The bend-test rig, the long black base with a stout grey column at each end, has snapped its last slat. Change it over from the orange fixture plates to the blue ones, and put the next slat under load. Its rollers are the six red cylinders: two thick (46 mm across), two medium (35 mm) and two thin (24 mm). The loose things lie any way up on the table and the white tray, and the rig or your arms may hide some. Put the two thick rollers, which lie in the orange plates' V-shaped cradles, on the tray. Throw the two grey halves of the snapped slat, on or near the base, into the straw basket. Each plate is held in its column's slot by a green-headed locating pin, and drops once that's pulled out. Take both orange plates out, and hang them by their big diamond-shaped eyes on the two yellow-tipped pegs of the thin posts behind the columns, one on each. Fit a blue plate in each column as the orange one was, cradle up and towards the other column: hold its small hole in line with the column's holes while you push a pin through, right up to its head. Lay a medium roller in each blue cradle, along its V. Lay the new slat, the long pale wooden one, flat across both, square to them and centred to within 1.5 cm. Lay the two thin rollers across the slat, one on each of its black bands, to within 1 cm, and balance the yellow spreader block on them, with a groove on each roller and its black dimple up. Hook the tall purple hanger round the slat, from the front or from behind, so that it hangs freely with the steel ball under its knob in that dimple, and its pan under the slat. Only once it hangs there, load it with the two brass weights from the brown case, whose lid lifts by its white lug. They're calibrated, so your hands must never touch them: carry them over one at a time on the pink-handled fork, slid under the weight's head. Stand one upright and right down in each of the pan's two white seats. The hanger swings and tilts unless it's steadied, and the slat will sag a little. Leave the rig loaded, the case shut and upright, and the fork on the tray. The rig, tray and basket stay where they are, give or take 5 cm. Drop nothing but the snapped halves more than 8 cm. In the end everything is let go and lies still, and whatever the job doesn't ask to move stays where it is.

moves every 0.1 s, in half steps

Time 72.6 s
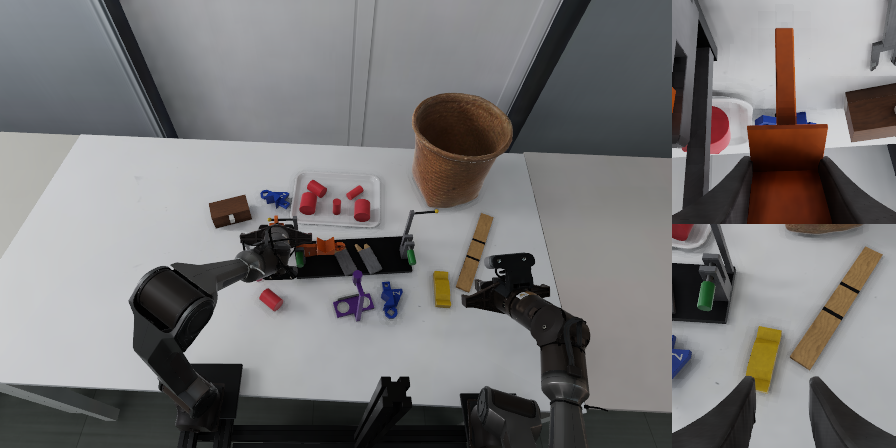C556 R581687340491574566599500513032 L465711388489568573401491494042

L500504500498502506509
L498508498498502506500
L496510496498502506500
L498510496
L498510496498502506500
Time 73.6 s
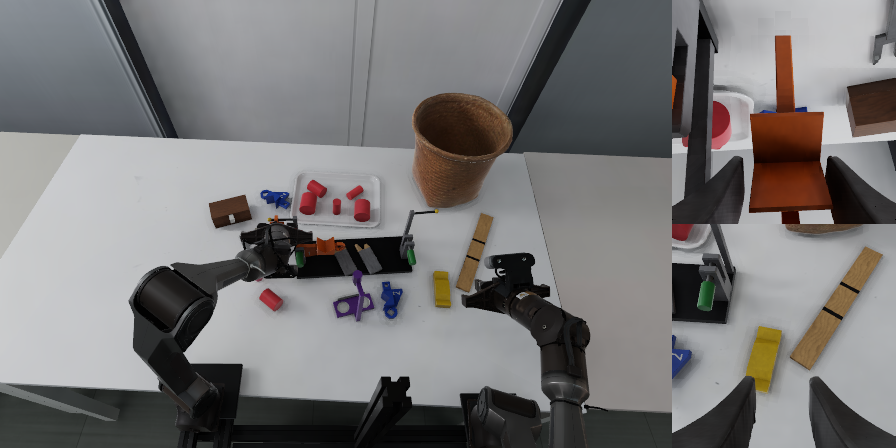C556 R581687340491574566599500513032 L465710388489567574401491494047

L496512494496500504500
L496512494496502506500
L498512496496502506500
L498512496496502506500
L498512496
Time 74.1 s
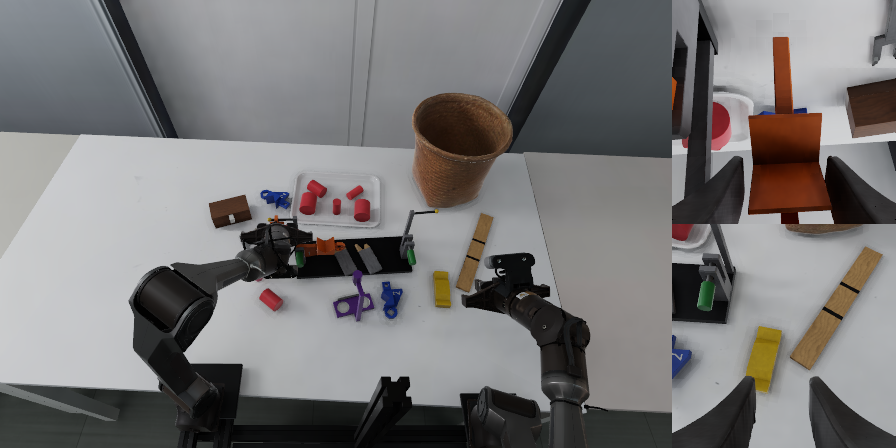C556 R581687340491574566599500513032 L465711388489567573401490494047

L498512496
L498510496
L498508496
L498506496
L498504498
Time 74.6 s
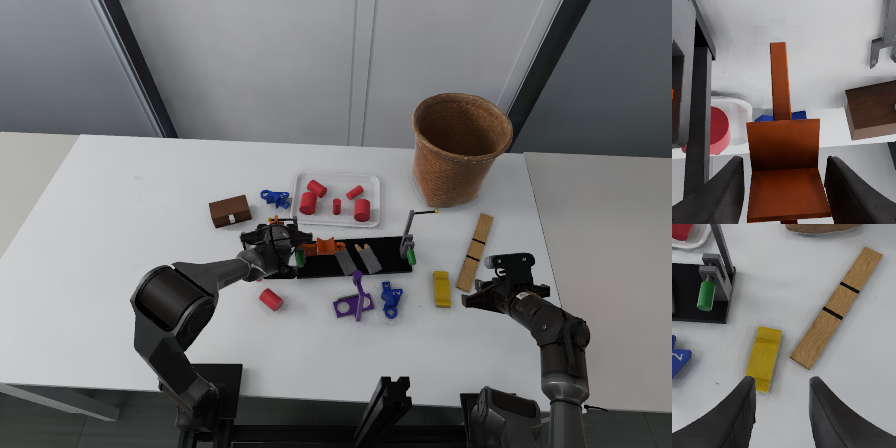C556 R581687340491574566599500513032 L465711388488568573401489494047

L498504498
L498504498
L498504498
L498504498
L500504498
L500504498
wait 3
R496498506494506506520 L503484480
R493496512491512513520 L506466460
R483492523483520521510 L507460448497494486500
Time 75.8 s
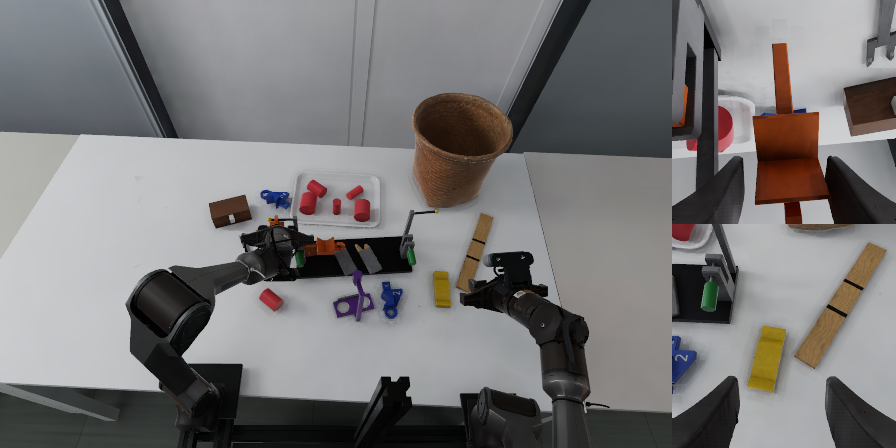C556 R579687341490576565599504511051 L466709385488568573401489495047

R480490533477526525500 L507462448497486474500
R472492536474530529500 L508478458494482464500
R466496534472532530500 L510490467494480458500
R460500530470532532500 L515496473493480454500
R454502531470530530500 L521496477495480452500
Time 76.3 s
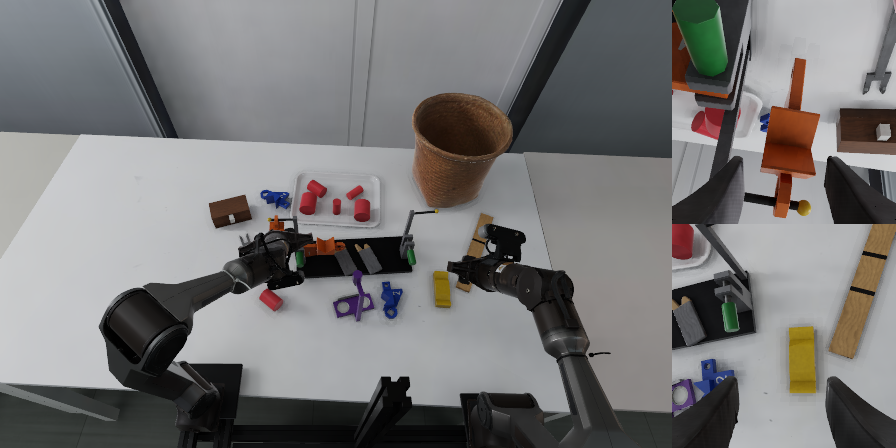C556 R572686348486584553597524489052 L468705377495572569402511481047

R450504529468530530500 L523494479495480450500
R446506529467530528500 L525494479495480448500
R440506529467530528500 L527492480495482448500
R436508530467530528500 L529492480495482448500
R431510528467530528500 L531490480495482448500
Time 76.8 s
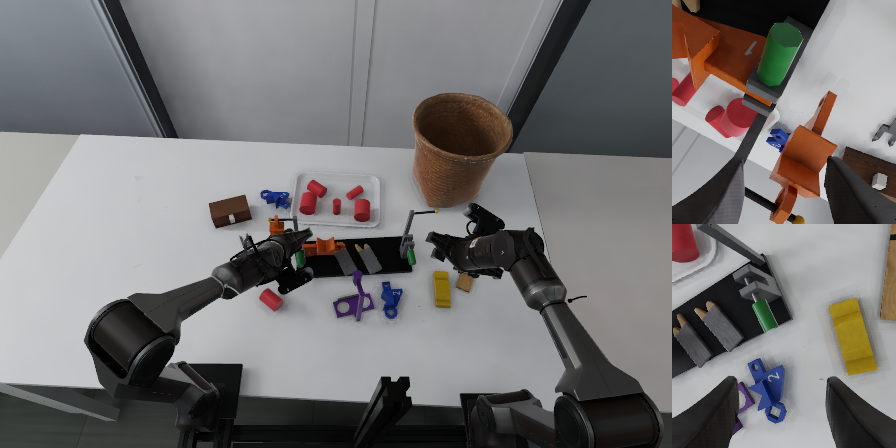C556 R561688355479590538586536464052 L472704373509575566414539467047

R427512526465530528500 L531488480495482448500
R421514526465532528500 L531486482495482446500
R417516527465532528500 L533486482495482446500
R415518527465530528500 L535486482493482446500
R415520525465530528500 L535484482493482446500
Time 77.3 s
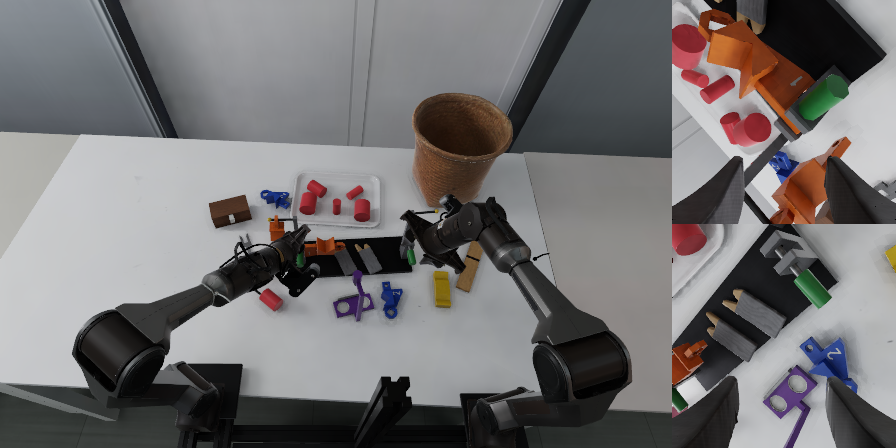C556 R545691361469592524569539440052 L478703369524573564435562455047

R441514515473520520500 L525486489496488462500
R441514515473520520500 L525484489498488460500
R433516518471522522500 L527484488496486458500
R445514513477518517500 L522484491498490464500
R439518513475520517500 L524482491496488462500
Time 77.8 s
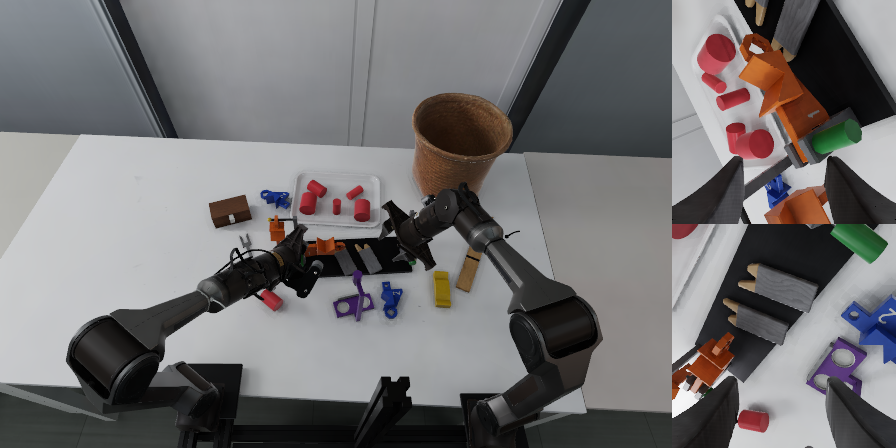C556 R533695366460591515555536425052 L482703366535569564454572447047

R431520518471522520500 L525480489496486456500
R447514515477518517500 L520482493496488464500
R443518515473520518500 L518480493498488466500
R435522518471520520500 L518480495498490466500
R447516515475516517500 L514482497500492472500
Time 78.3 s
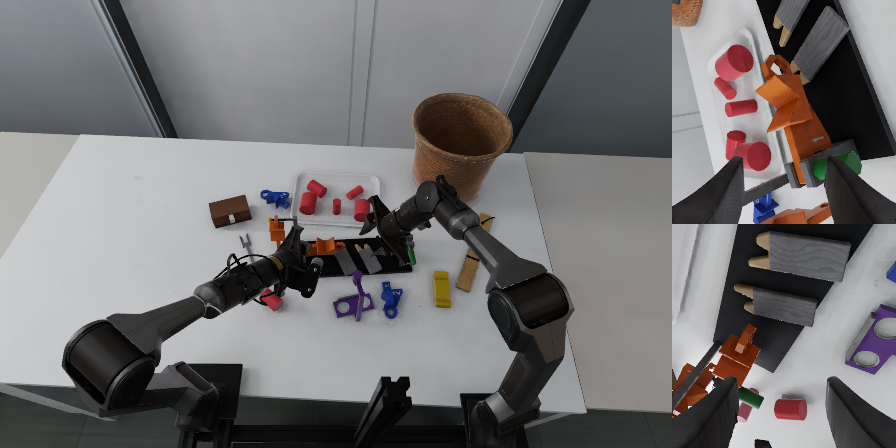C556 R521700371452587508539529413052 L485701364543564564473576442047

R449518511475516517500 L516480497498490470500
R451516513477516515500 L514480497498488468500
R453516513479516515500 L514478497498486466500
R462512508481514513500 L512480497500490472500
R466510506485510511500 L512480499501492476484
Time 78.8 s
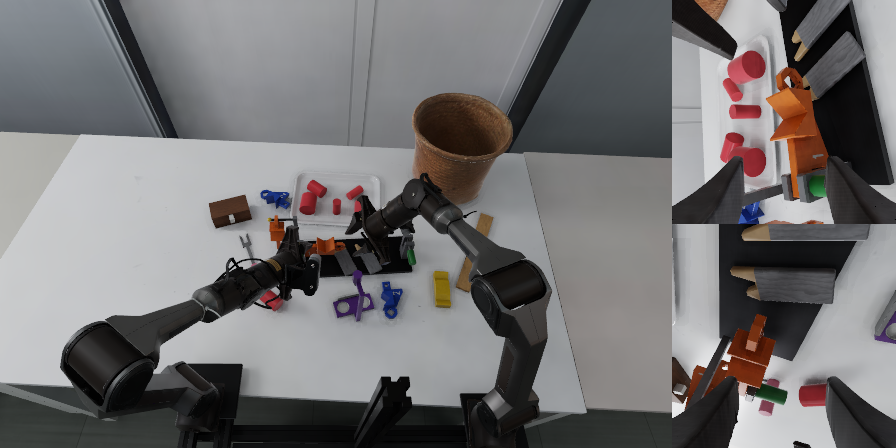C556 R513704373445584502528521406052 L487701364547559565490577437043

R470506508487510511500 L510480499501492478484
R474506507486508509500 L510480499501492478492
R476506507488508509500 L510482497501494478500
R478504505488508507500 L510482497501494480500
R478504505488506507500 L508482500503494482500
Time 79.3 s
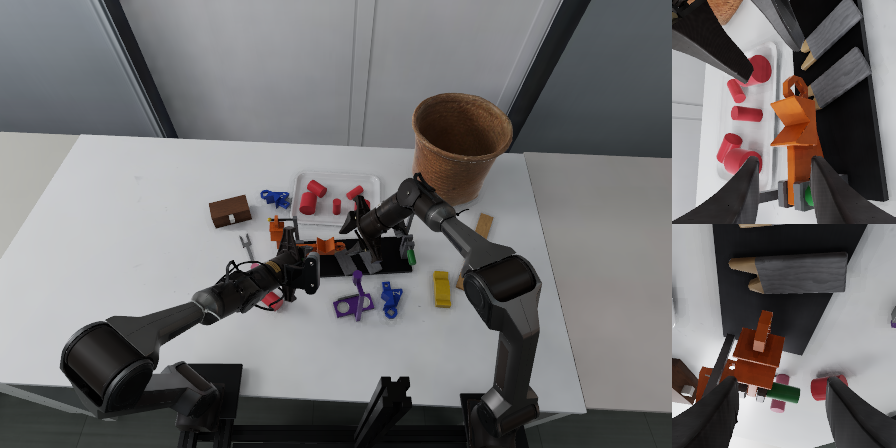C556 R509706375442582500522516404052 L488700363549556566499576435031

R478504505488506509500 L508482500503494482500
R482504503490506507500 L506482500503496484500
R488502501492504504500 L506482500503498488500
R492498500494502504500 L506482502503498490500
R492496498 L504484502506500492500
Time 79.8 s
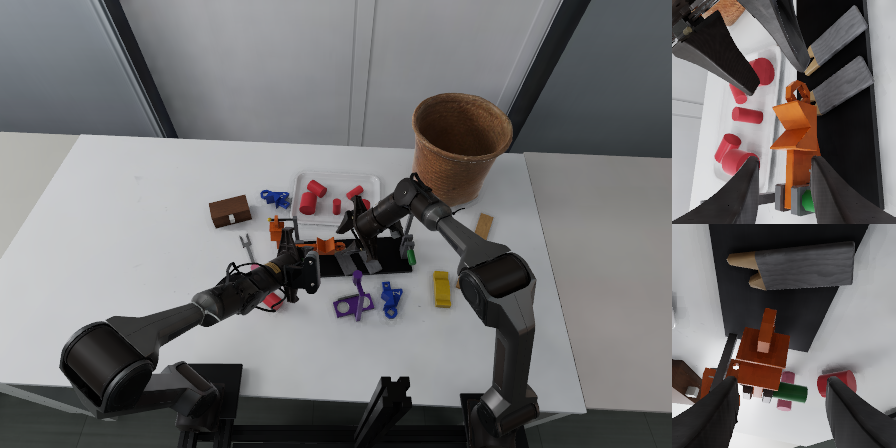C556 R507707376440580499520514403052 L488700363550555567504575435031

R494496498 L504484502506500494500
R496496500 L504484502506500494500
R496498500 L504484502506500494500
R496498500 L504484502506500494500
R496498500 L504484502504500494500
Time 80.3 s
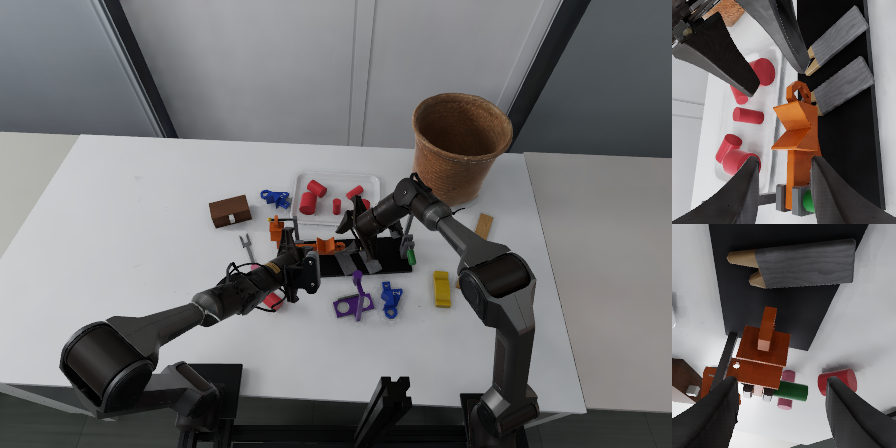C556 R507707376440580499519514403052 L488699363550555567504576435031

R496498500 L504484502504500494500
R496498500 L504484502504500492500
R496498500 L504484502506500494500
L504484502506500494500
L502484502506498494500
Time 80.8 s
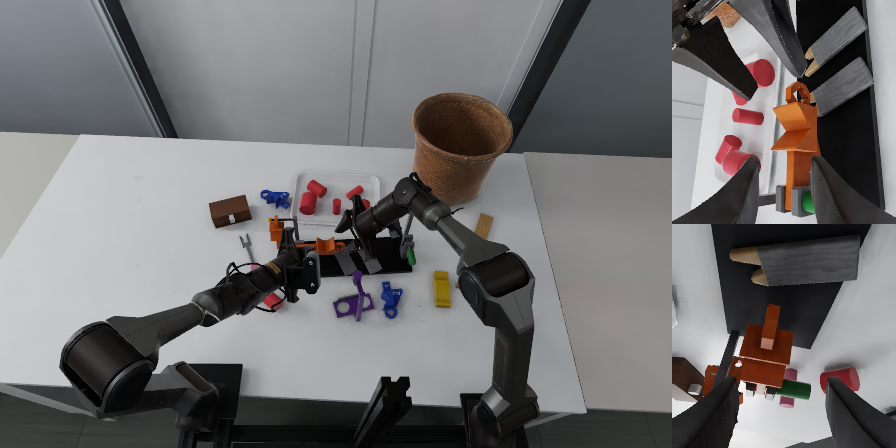C556 R507707376439580500519514403052 L489699363551555567504576435031

L502484502504498492500
L504484502504500494500
L504486502504500494500
L504486502506500494500
L502484502506500494500
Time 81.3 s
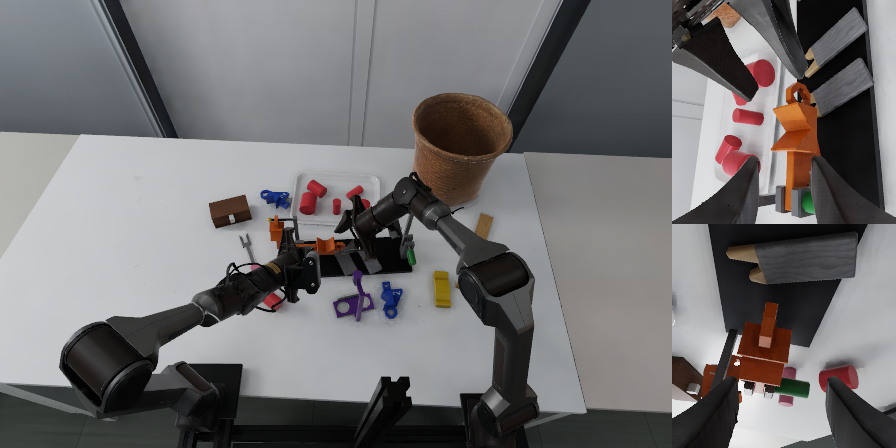C556 R506707376439579499519513403052 L489699363551555567504576435031

L502484502506500494500
L502486502504498494500
L502486502504498494500
L502486502506500494500
L502486502504500494500
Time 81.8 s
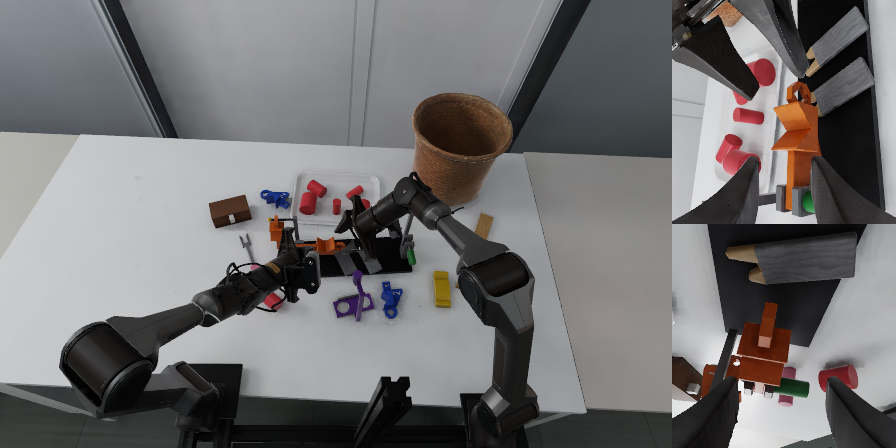C556 R506707376439579499519513403052 L489699363551555567505576435031

L504486502504500494500
L504486502504500494500
R486508507494506504500 L508482500501492480500
R471516514486512509500 L510478499496486464500
R465520518483514511500 L512476499493480454500
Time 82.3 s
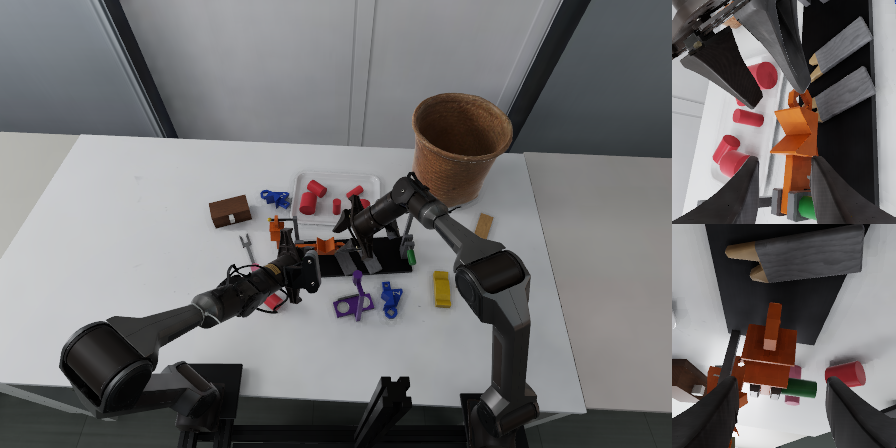C556 R504708377437578498515509402052 L489699362552552568513574434031

R465520516485514511500 L512476499493476450500
R472514510488510509500 L508478500491474450500
R476510507490508509500 L504480504491474450500
R484504505496506504500 L498484506489472451500
R488500503 L498486508489472453500
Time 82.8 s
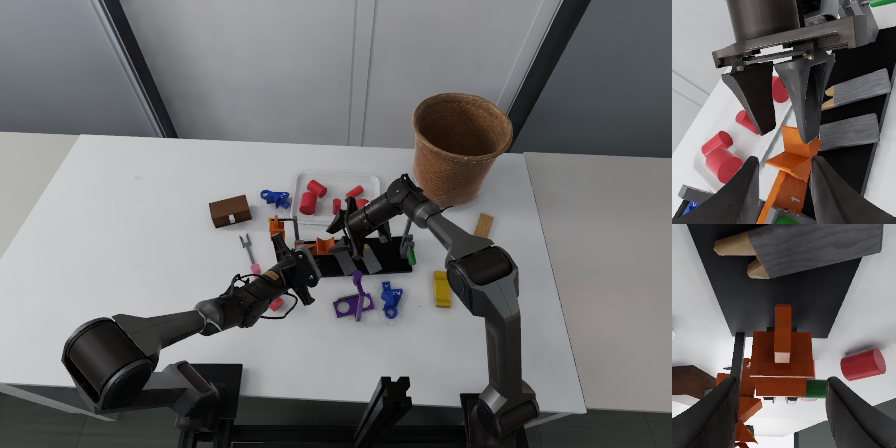C556 R500711379433574495508501400052 L491697362554541573545559433031

R492500502 L495490510487470455500
R494500502 L491492513487468455500
R494500502 L487496513488466457500
R494500502 L483498515488464459500
R494500502 L481500515488464461500
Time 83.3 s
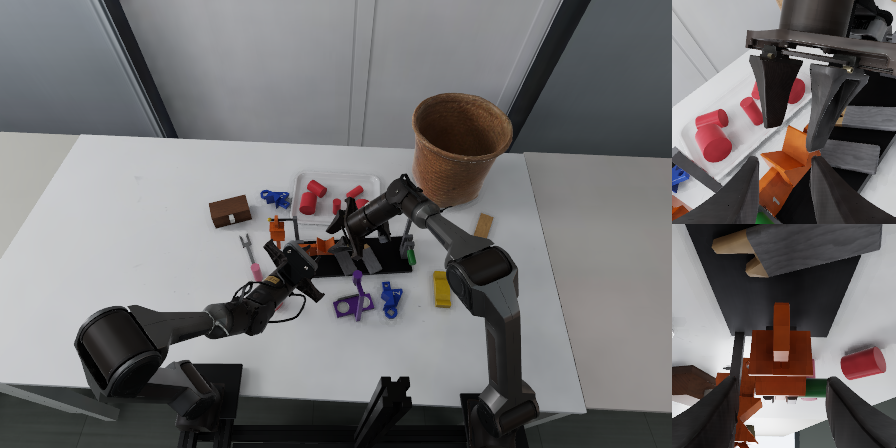C556 R500711379433574495508501400052 L490698363548536580571537440031

R496500502 L479504515488462463500
R496500502 L477508513488460465500
R494500502 L473512514488458465500
R494500502 L473516514488458467500
R494500502 L473516512488456469500
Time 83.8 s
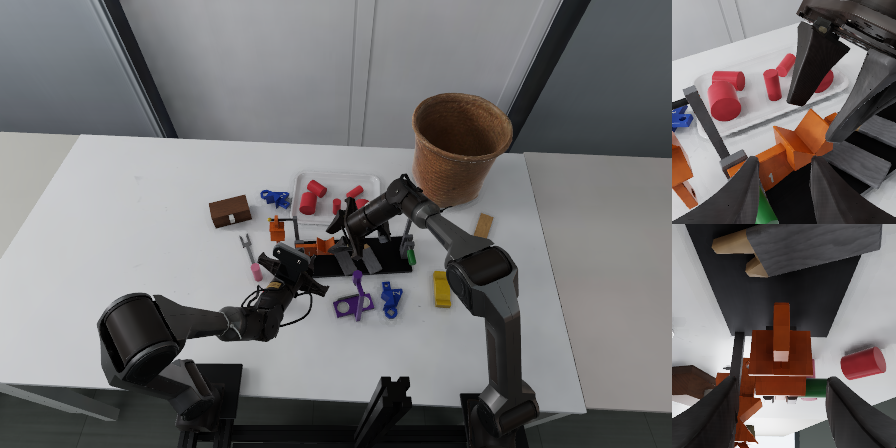C556 R500711379433574495508501400052 L486703365533538586590514459031

R494500502 L474518507488456471500
R494500502 L476518505488456473500
L478522501489456475500
L480522499489458477500
L484510501495470484500
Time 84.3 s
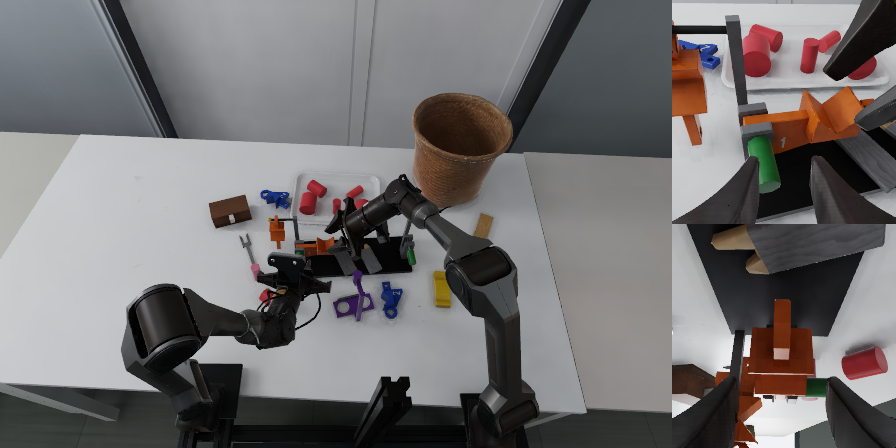C556 R499711379433574496508501400052 L483710364515545588599496485031

L486508499497474488500
L488506499497476490500
L490506499497478490500
L490504499500480492500
L490504499500482492500
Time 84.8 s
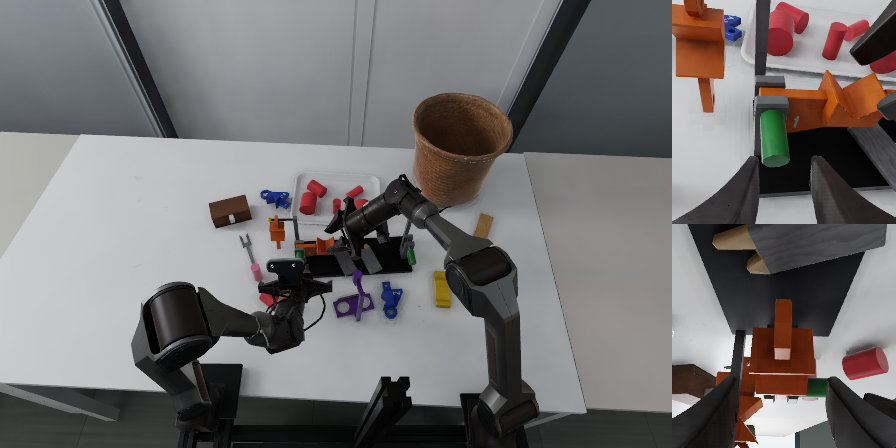C556 R499711379433574496508502400052 L482713362507550586600490498031

L490502499500482494500
L492498500502486494500
L492496500504488496500
L492498500504488496500
L492494502504490496500
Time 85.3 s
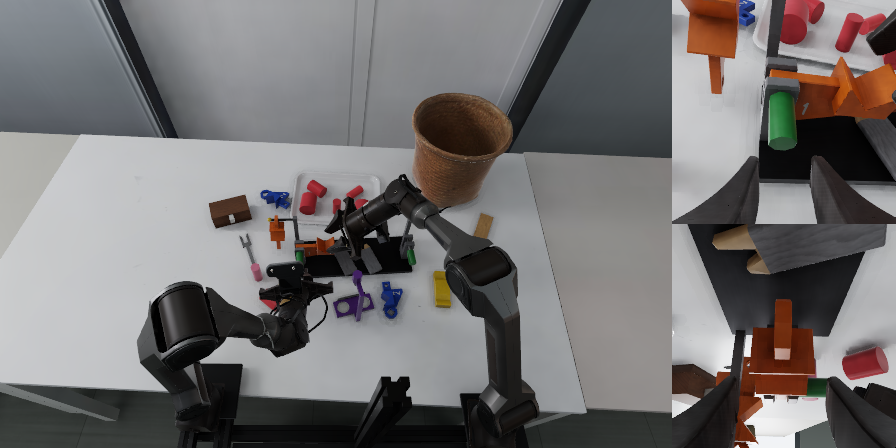C556 R499711379433574496508502400052 L481716360502552585599488505031

L494490506504492498500
L494488506506494498500
L494488506506496500500
L494490506506496500500
L494488506506496500500
L494488506506496500500
L494488506506496500500
L494488506506498500500
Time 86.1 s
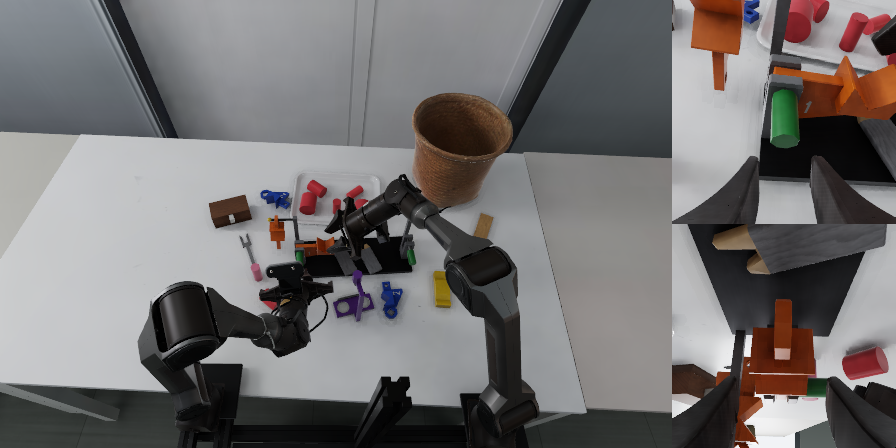C556 R499711379433574496507502400052 L481716360501553585599487507031

L494488506506498500500
L496490506506498500500
L496490506
L496490506
L496492506
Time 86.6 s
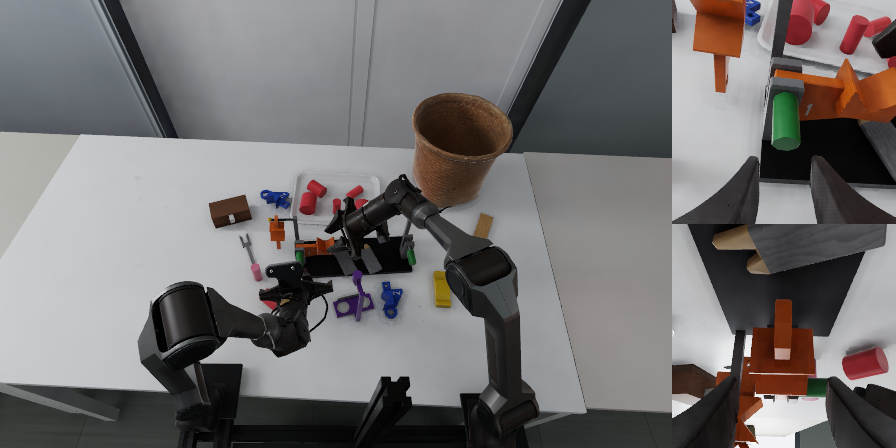C556 R499711379433574496507502400052 L481715361501552585599487507031

L496492506
L498494504
L498494504
L498494504
L498496502
L498494504
L498494504
L498496502
L498496502
L498496504
L498496504
L498496502
L498496502
L498496504
L498496504
L498496502
L498494502
L498496502
L498496502
L498496504
L498496504
L498496502
L498496502
L498494502
L498496504
L498496502
L498496502
L498496504
L498496502
L498494502
L498494504
L498496504
L498496502
L498496502
L498494502
L498494504
L498496504
L498496502
L498496502
L498494504
L498496504
R490512503 L497500518
R478524503498500502500 L498504534
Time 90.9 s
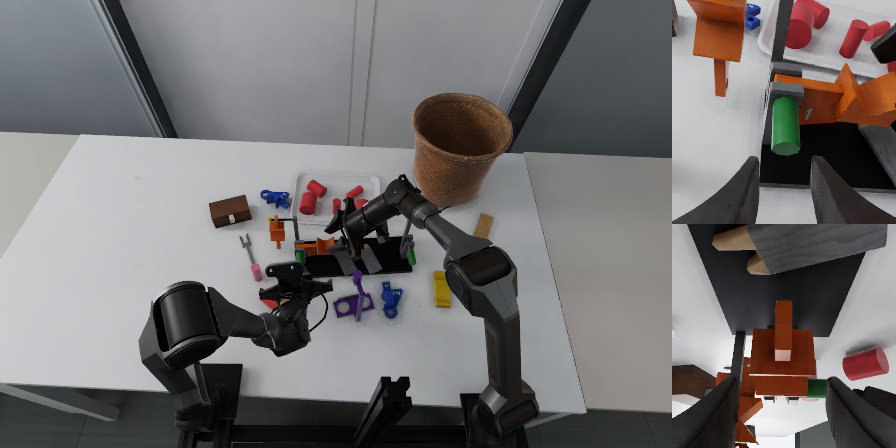C556 R499712379433574496507501400052 L481715362500551586599487507031

R472532504 L498510542
R468534502 L502514540504500498500
R472524502 L504514532
R476518503 L505512526
R484508503 L503506518
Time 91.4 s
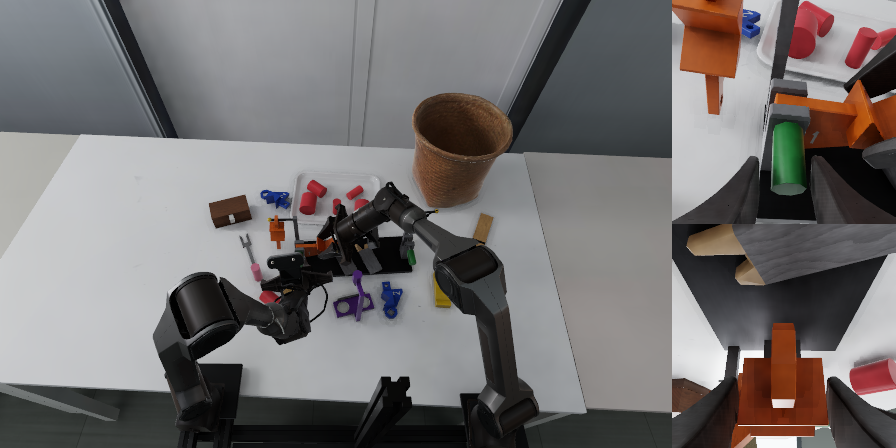C556 R494719379433574495507500400052 L481718369500549587599487507031

R492502504 L503502510
R496498504 L502500504500500500495
R496498502 L502500504500500500495
R496498502 L500500502500500500495
R496498502 L500502502498500498495
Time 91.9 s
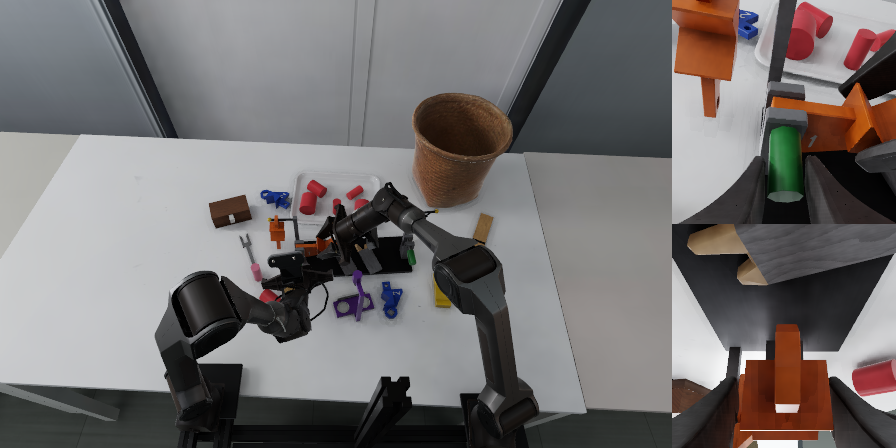C556 R494719379433574496506500400052 L481718369500549587599487507024

L500502502498500498495
L500500502500500500495
L500498502500500500495
L500498502500500500495
L500498502500500500495
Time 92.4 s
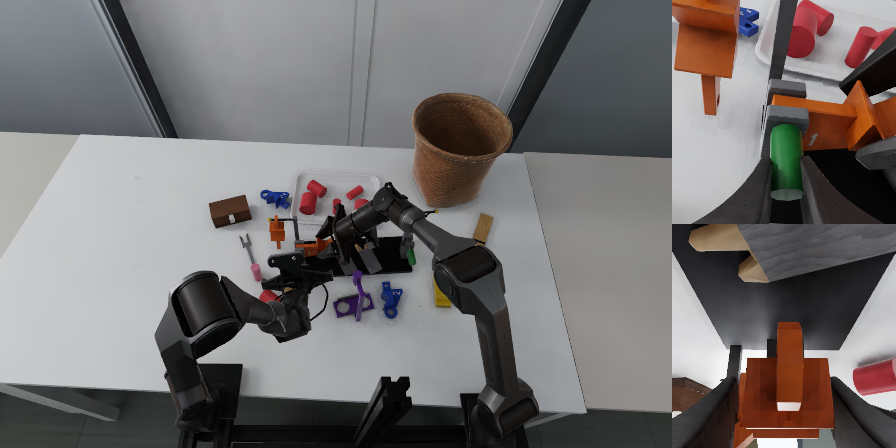C556 R493719379433574496507501400052 L481718369500550587599486507018

L500498502500500500495
L500498502500500500495
L500498502500500500508
hold
hold
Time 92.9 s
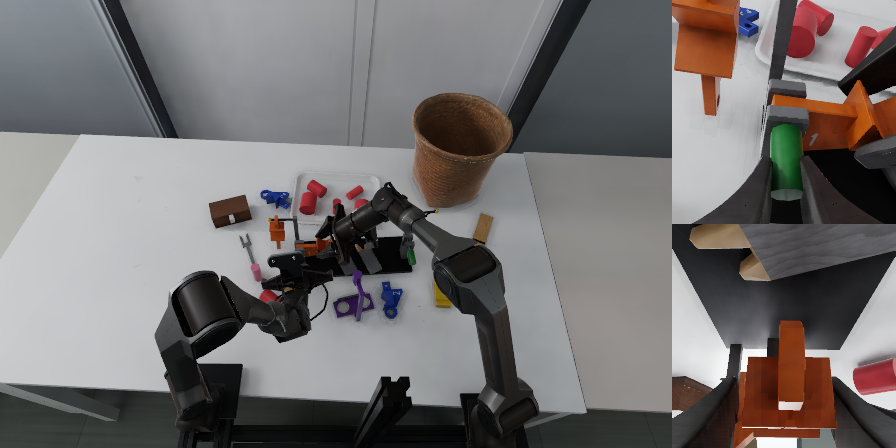C556 R493719379432574496507501400052 L481718369500550587599487507018

hold
R500500500500500500460
R500500500500500500460
R500500500500500500463
R500500500500500500465
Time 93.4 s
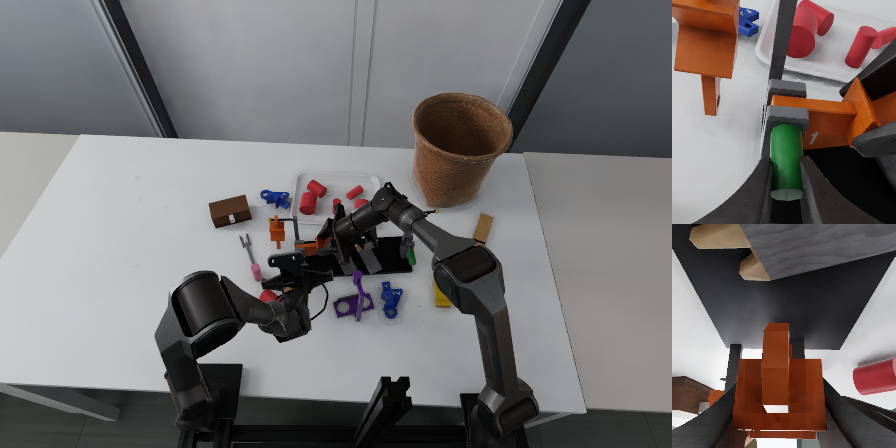C556 R493719379432574496507501400036 L481718369500550587599487507018

R500500500500500500465
R500500500500500500465
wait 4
L501500488
L501500478
L501500478
L501500474
L500500472
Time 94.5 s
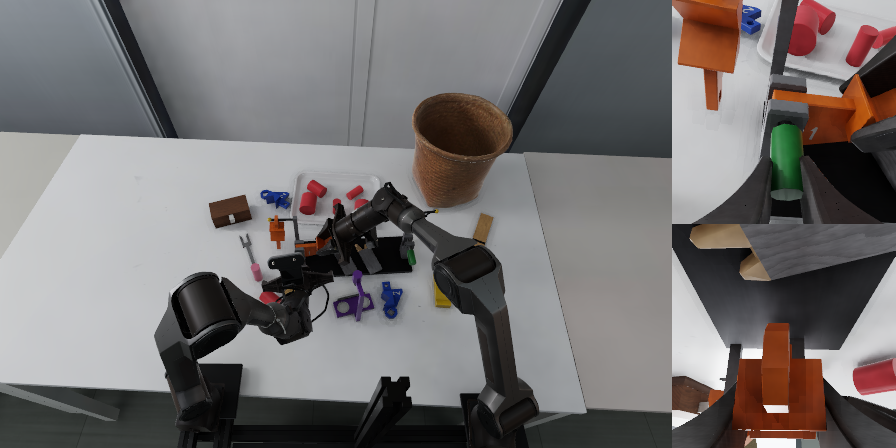C556 R493719379432574496507501400036 L481718368499550587599486509018

L500502468
L498502470
L498502470
L498502472
L499502476
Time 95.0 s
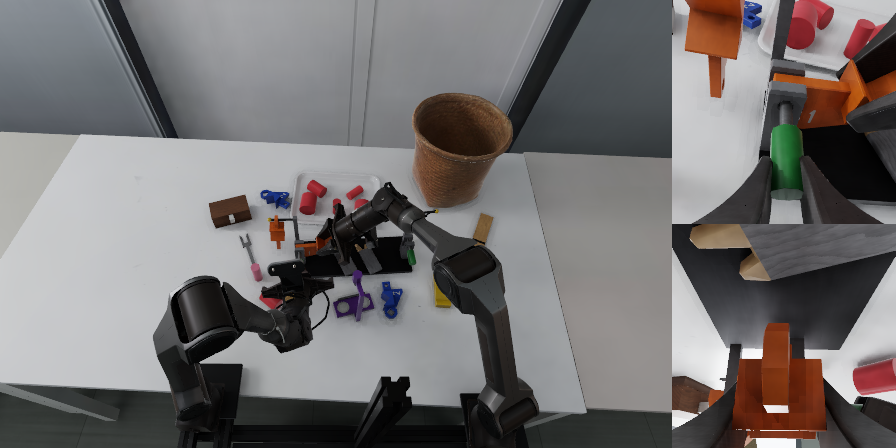C556 R493719379432574496507501400036 L481718364500550587599486508018

L499502482
L497500488
L497500490
L497502490
L497502490
L497502490
L497502490
L497502490
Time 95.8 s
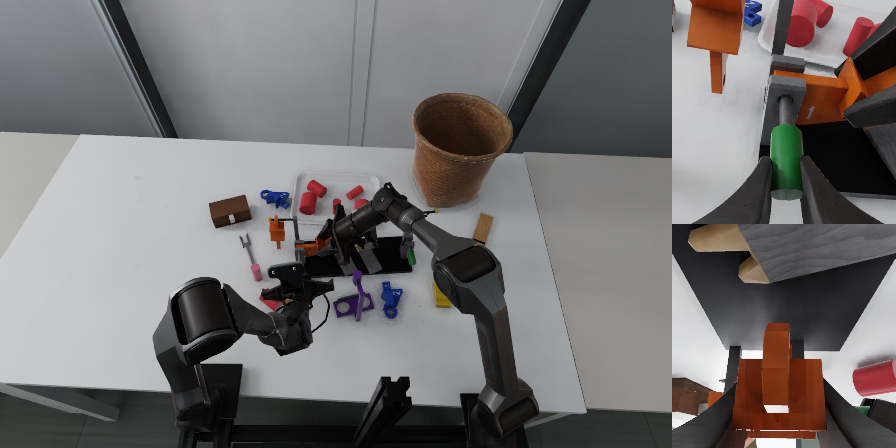C556 R493719379432574496507501400036 L481718363500550587599486508018

L498500494
hold
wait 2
R502476500
R504454498
R510440497
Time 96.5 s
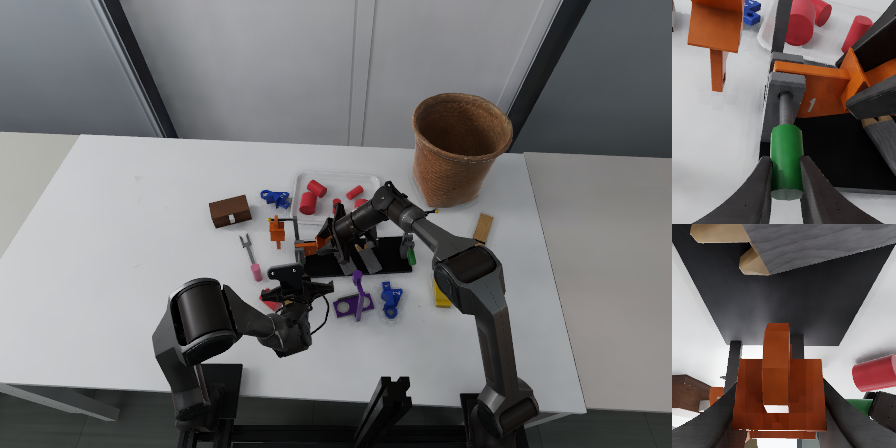C556 R493716379432574496507501400036 L481718362500550587599487507018

R514432497
R514450499
R518466499
R522476499
R520484497 L498502502502502500500
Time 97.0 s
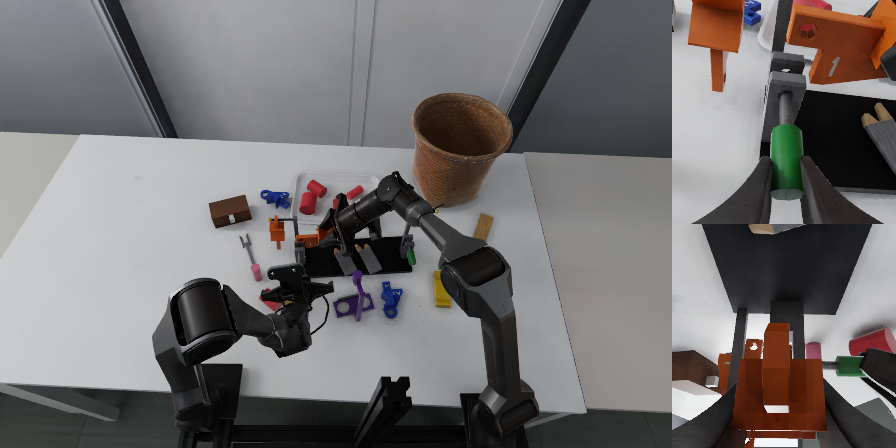C556 R495708380432573496507501400036 L481718362500550587599487507018

R514488499 L496502504506502502500
R510492499 L497502512506502502500
R508494498 L497502518
R508496498 L499502522
R508496498 L499500522
